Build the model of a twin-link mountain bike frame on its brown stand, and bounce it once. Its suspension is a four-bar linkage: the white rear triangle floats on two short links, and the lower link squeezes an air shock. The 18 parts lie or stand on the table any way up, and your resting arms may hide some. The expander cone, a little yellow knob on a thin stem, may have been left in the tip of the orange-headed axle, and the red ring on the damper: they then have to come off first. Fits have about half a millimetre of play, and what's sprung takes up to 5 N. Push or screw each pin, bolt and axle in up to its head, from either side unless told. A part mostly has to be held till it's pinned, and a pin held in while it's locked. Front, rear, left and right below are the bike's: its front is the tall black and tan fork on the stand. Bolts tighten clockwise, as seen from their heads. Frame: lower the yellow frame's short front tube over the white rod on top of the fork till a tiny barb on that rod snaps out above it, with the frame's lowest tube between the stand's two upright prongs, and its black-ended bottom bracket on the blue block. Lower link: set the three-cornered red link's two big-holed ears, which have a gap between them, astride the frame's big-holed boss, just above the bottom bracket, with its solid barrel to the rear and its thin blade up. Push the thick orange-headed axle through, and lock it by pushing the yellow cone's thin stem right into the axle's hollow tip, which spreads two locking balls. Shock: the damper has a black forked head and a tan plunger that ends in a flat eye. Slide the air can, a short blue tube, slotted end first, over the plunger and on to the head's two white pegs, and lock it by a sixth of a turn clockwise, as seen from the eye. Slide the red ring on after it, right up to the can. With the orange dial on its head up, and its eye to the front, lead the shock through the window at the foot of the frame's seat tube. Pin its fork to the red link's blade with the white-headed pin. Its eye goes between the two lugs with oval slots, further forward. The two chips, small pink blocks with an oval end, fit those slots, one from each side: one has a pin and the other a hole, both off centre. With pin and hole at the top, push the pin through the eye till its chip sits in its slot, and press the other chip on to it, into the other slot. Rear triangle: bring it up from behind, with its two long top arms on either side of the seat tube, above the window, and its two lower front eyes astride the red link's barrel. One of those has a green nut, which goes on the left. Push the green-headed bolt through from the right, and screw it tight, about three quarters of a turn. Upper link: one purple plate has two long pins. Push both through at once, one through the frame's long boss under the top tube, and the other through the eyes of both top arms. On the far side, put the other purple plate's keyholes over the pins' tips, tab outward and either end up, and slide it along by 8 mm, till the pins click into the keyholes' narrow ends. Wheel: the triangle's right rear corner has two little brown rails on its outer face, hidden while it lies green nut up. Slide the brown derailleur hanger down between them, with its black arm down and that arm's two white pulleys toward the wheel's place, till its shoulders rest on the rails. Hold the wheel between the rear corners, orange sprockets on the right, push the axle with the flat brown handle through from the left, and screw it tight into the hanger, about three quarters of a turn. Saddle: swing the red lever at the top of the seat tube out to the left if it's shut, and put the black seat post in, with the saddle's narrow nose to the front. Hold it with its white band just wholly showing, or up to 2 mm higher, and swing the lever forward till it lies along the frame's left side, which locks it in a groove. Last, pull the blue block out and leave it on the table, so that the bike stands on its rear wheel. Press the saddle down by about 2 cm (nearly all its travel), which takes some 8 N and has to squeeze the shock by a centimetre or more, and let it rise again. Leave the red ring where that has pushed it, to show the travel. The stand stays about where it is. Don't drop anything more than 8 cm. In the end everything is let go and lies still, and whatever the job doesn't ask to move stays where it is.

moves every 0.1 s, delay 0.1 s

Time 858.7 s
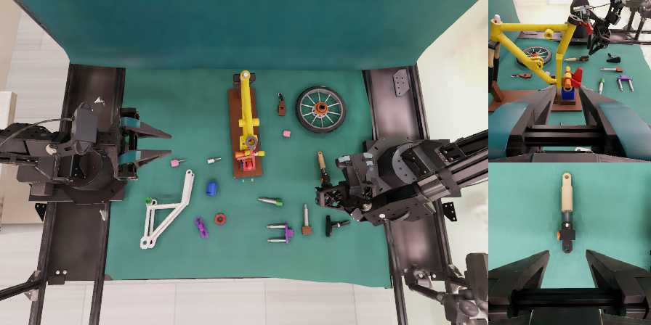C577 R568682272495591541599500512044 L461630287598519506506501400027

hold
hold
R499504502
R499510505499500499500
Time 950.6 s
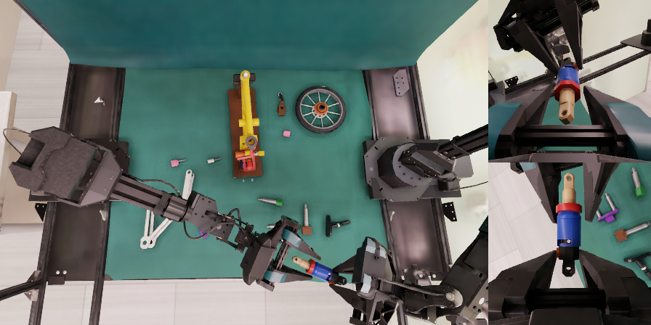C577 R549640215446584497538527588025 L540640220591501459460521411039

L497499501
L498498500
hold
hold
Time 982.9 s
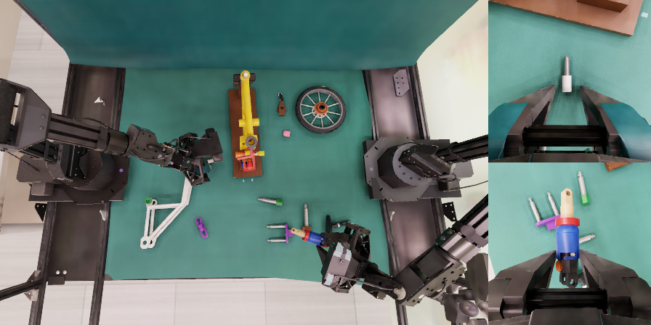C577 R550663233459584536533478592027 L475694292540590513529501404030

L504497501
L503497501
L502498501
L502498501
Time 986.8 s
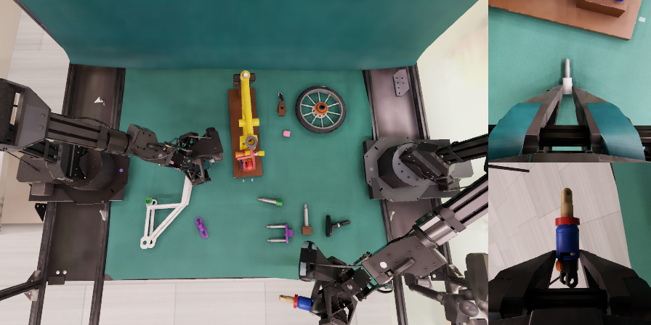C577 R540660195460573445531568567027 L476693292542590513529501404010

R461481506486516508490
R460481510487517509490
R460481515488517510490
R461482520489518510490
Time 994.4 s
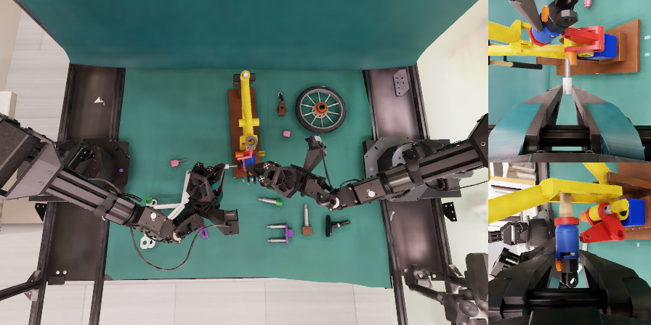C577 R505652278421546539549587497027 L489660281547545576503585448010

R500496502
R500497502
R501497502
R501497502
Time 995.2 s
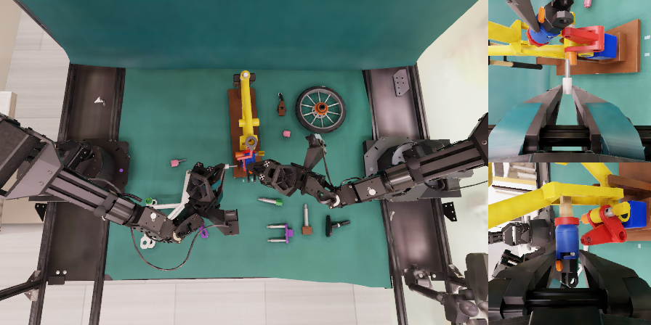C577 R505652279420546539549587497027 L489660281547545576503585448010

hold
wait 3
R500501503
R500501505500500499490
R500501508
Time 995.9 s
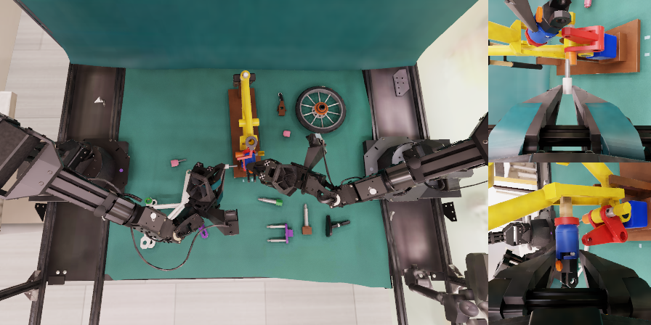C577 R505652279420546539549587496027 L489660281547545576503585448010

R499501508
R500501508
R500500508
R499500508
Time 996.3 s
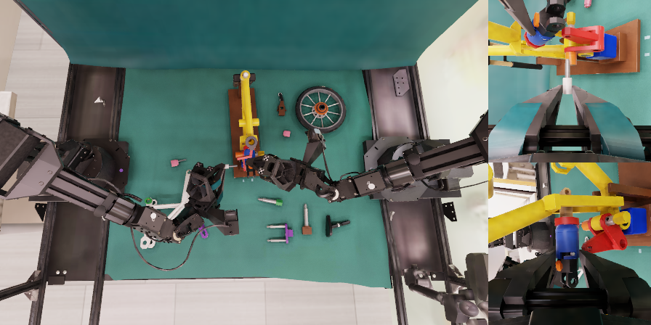C577 R505652282420547539549587496027 L489660281547545576503585448010

R499500509
R500501508
R500501508
R500501505
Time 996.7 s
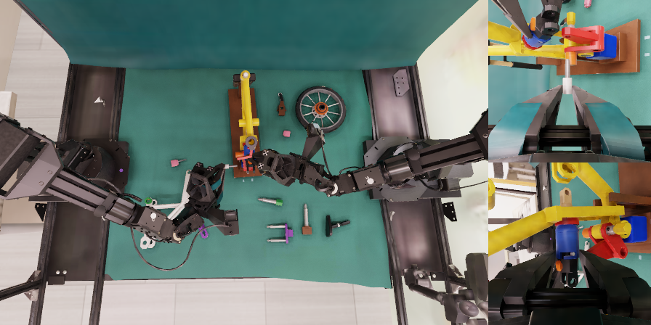C577 R505652285420546539549587496027 L489660281547545576503585448010

R499500504
R500500503
hold
hold
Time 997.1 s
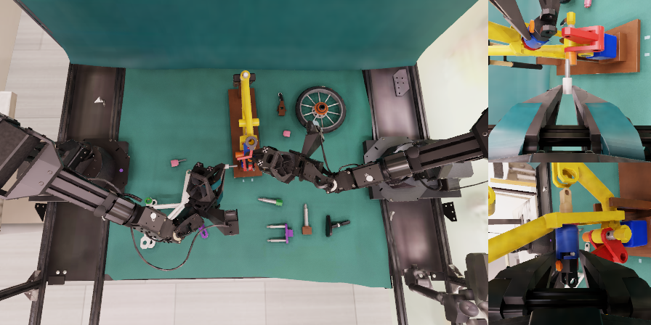C577 R505652286420546539549587496027 L489660281547545576503585448010

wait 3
R500501502
R499500504
R499500505
R500501506
R500501506
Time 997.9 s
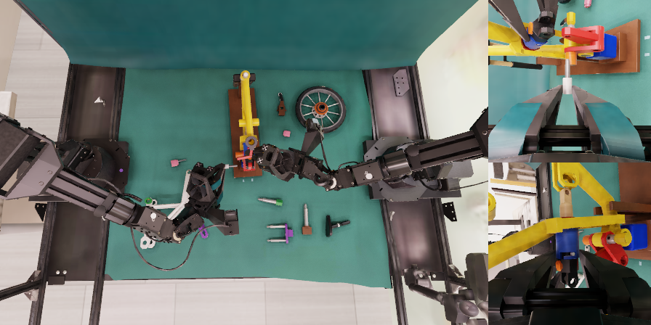C577 R505652288420546539549587496027 L489660281547545576503585448010

R500501505
R500500504
R500499503
R500500503
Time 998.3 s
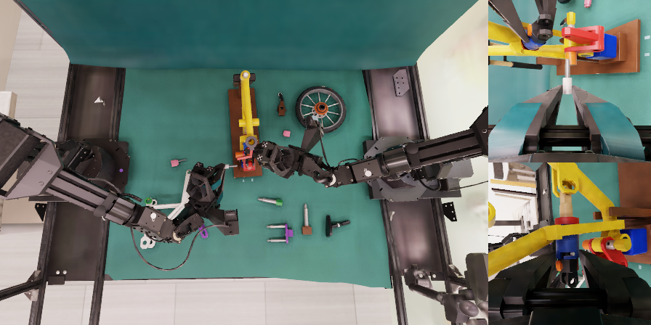C577 R505652289420546539549587496027 L489660281547545576503585448010

R500500503
hold
hold
hold
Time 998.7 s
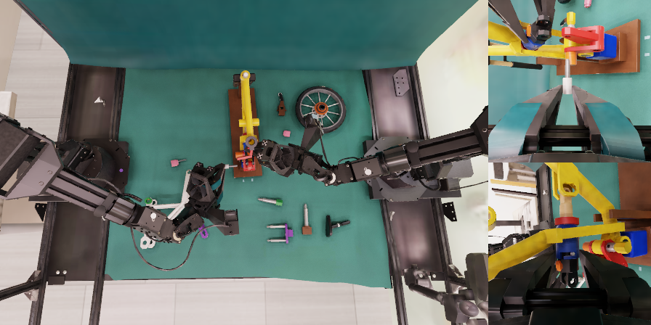C577 R504652290420546539549587496027 L489660281547545576503585448010

hold
R500501500503501500490
R500502499506501500490
R500505499508500500490
R500508498508500499490
R500508498508499499490
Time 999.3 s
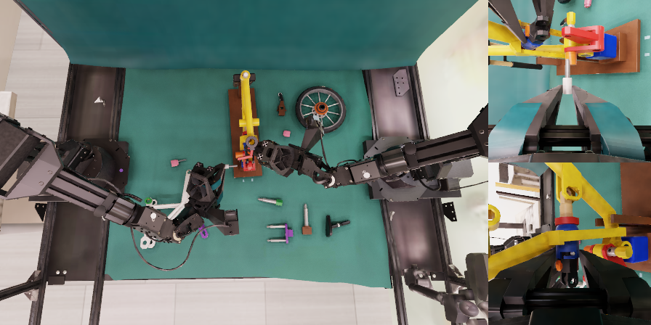C577 R504652291421543543548588501027 L489660281547545576503585448010

R500508497507499499490
R500508497506499499490
R500506496504499500490
R500505495
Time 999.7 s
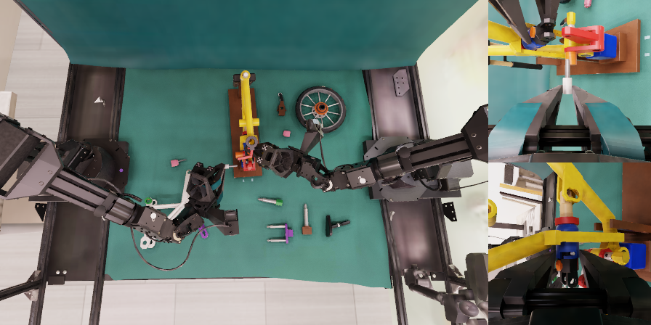C577 R504653292420540546548588507027 L489660281547545576503585448010

R500505496
R500504496
R500504496
R500505496
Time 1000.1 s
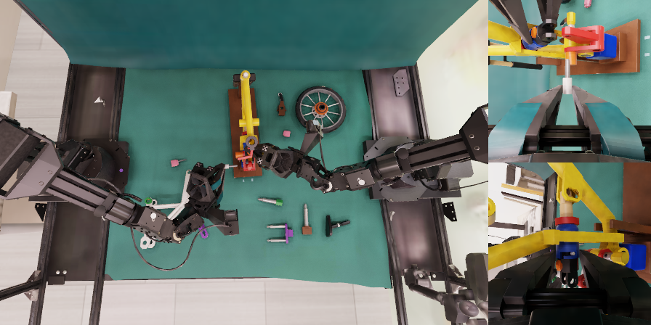C577 R504654291420539546547588508027 L489660281547545576503585448010

R500503497
R500502497
hold
hold
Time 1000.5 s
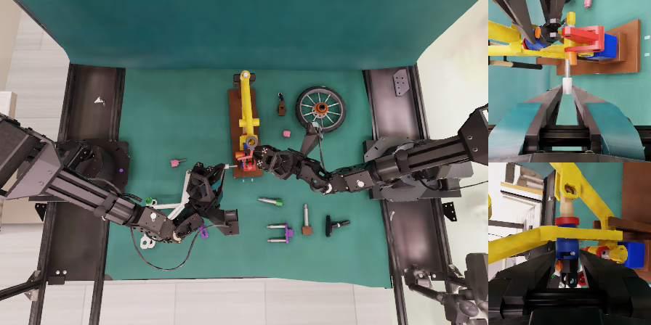C577 R504655290420539546548587509027 L489660281547545576503585448010

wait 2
R500501500503501500490
R500503500506501500490
R501503500507500500490
R500503499507500500490
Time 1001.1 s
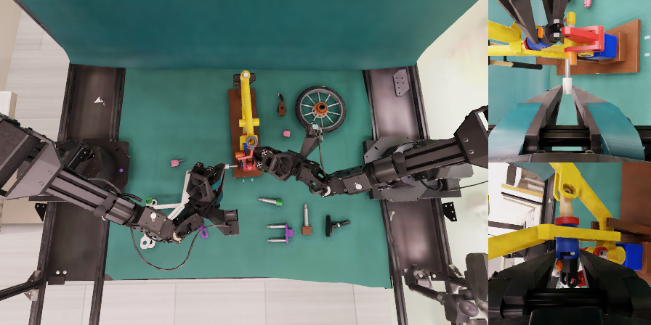C577 R504655291421538548548587512027 L489660281547545576503585448010

R501504500507500500490
R500504500507500500490
R500504499506499501490
R501503500505500501490
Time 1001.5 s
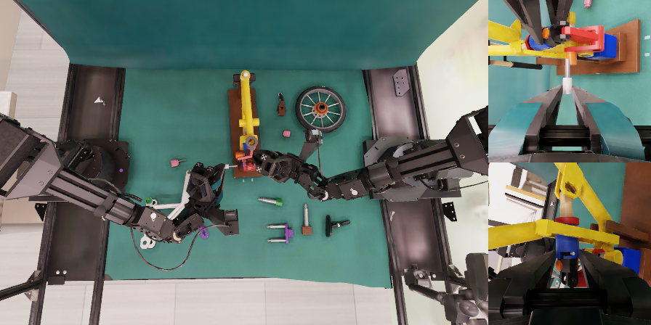C577 R504657290421533551548585519027 L489660281547545576503585448010

R501502500504500500490
R501501500
hold
hold
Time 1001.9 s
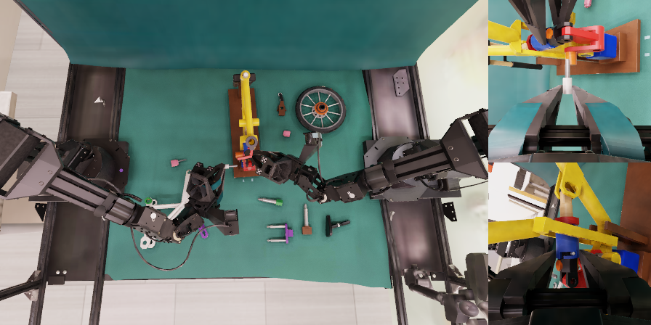C577 R504657290421531552548585522027 L489660281547545576503585448010

hold
hold
R500501500502500501490
hold
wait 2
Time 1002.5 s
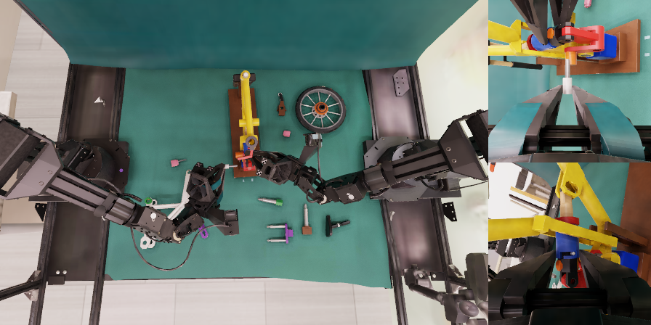C577 R505658290420530553548584524027 L489660281547545576503585448010

hold
hold
hold
hold
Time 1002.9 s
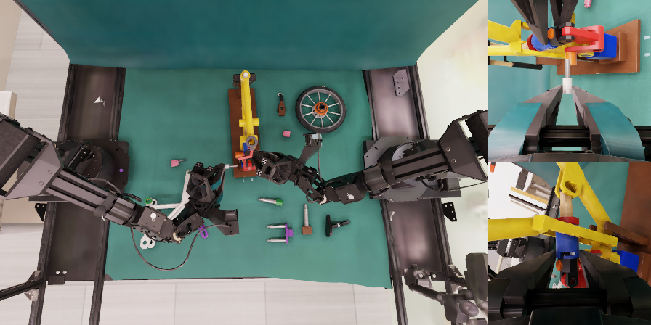C577 R505658290420530553547585524027 L489660281547545576503585448010

L499501501500499500491
L499502502500498501491
L500502501
L501502501
L504501501
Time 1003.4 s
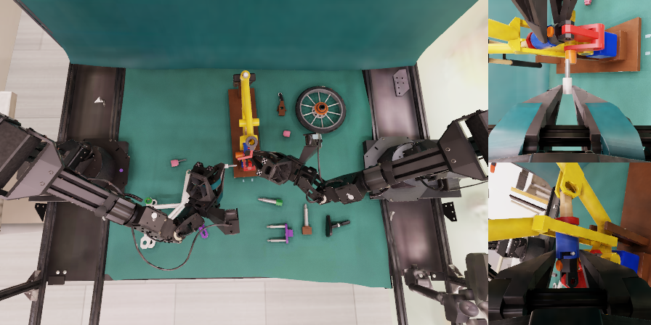C577 R504658290420530553547585524027 L489660281546545577504585448010

L507500501
L509500501
L510501501
L510501500
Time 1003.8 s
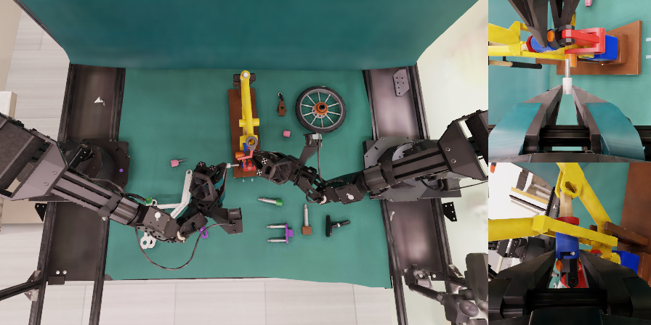C577 R504658290420529553547585524027 L490660282545545577504585447010

L510500501
L509500500
L507500499
L505500500
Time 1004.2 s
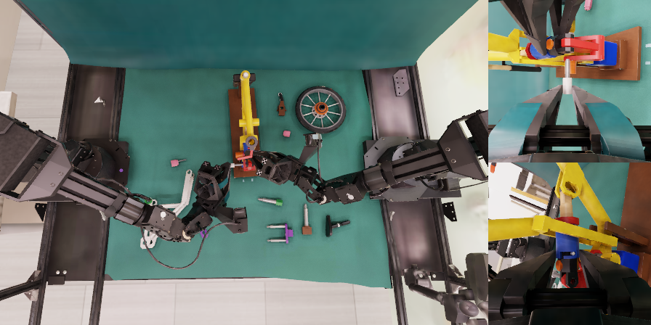C577 R504658290420529553547585524027 L493660282545546577504585447010

L504499499
L504499500
L503500500
L503500500
L502500500
L502500499
hold
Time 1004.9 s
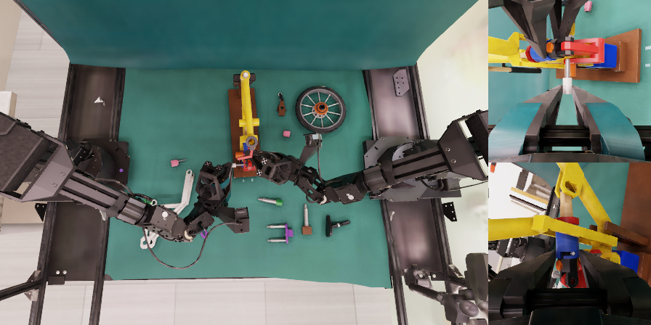C577 R505658290420529553547585524027 L494660282545546577504585447010

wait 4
L501500500
L503499500
L504500500
L504500500
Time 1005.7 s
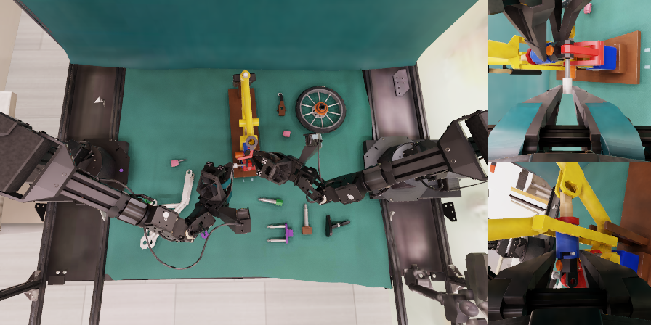C577 R505658290420530553547585524027 L495660282545546577503585448010

L504500501
L504500500
L504499500
L504499500
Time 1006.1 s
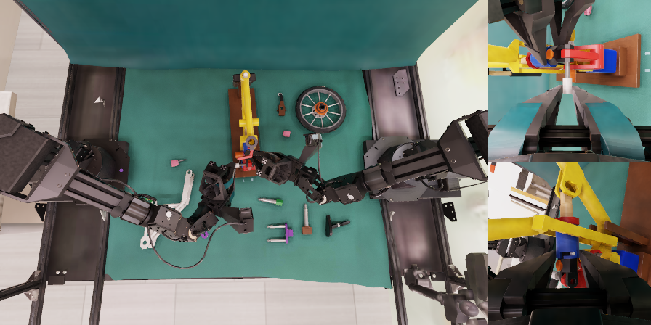C577 R505658290420530553547585524027 L496660282545546577503585448010

L505499500
L505500500
L504500500
L504499500
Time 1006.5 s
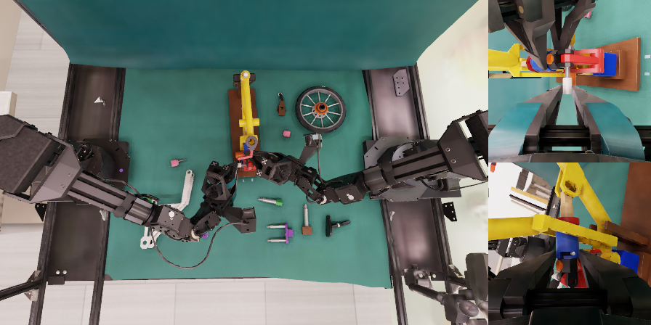C577 R505658290420530553547585524027 L497660282545546577503585448010

L504500501
L505500501
L505500500
L505500500
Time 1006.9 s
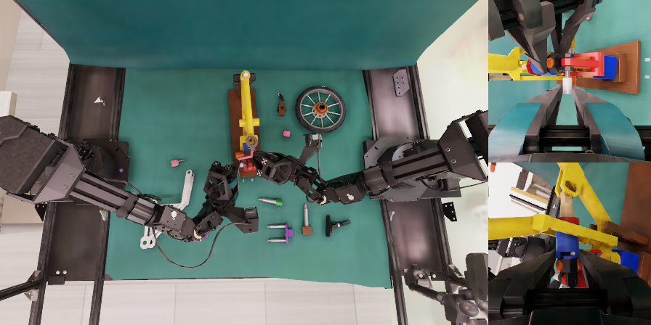C577 R505658290420530553547585524027 L499660282545545577503585448010

L504500501
L503500501
L503500500
L503500501
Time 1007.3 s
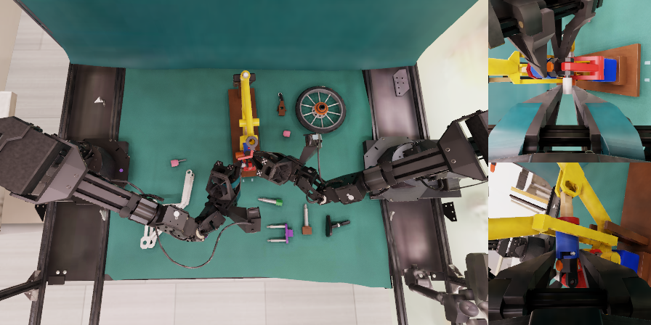C577 R505658290420530553547585524027 L500660282545545577503585448010

L503500500
L504500500
L503500500
L503500500
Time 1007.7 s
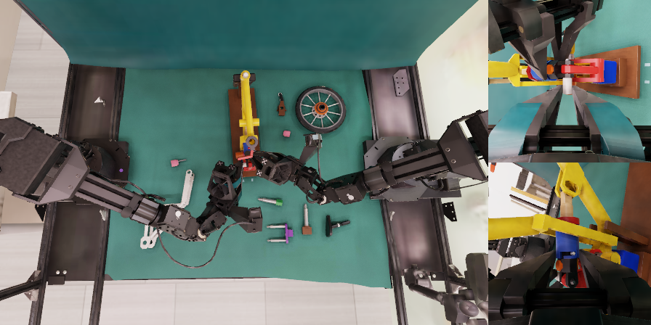C577 R505658290420530553547585524027 L501660282545545577503585448010

L504500500
L504499501
L500500500
L500500500
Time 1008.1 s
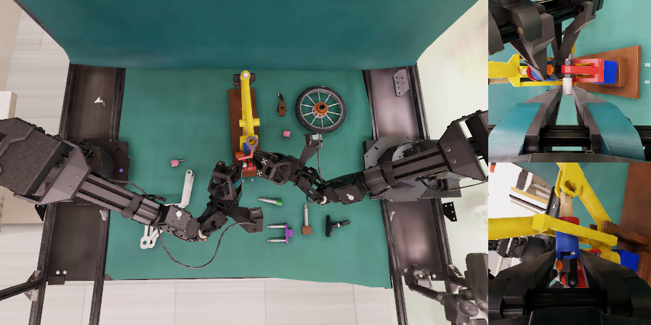C577 R505658290420530553547585524027 L501660282544545577503585448010

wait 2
L500500501500500500514
L500500501500500500514
L500500501500500500511
hold
L498498497
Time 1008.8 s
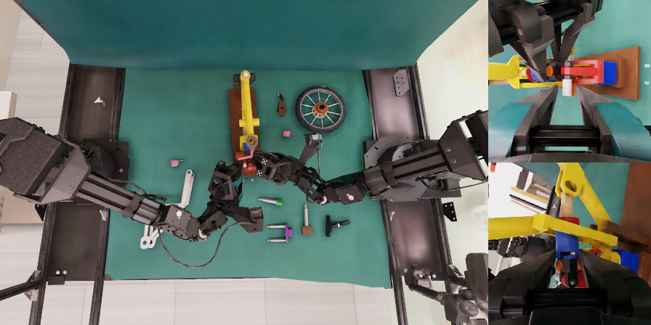C577 R504658290420529553547585524027 L501660282545546577503585448022

L496497494
L493494489
L492492485
L492490484
L495491487
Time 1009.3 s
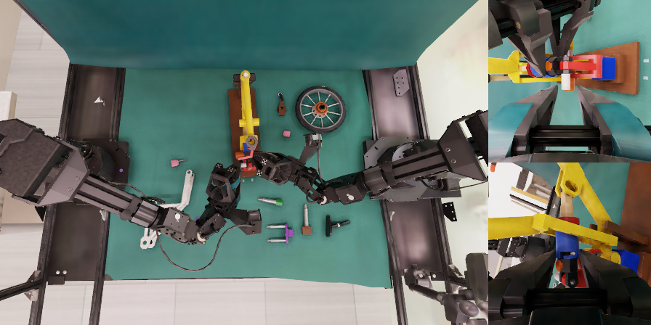C577 R504658290420529553547585524027 L499660280543545578502586449022

L496489490
L496488490
L495487488
L495487487
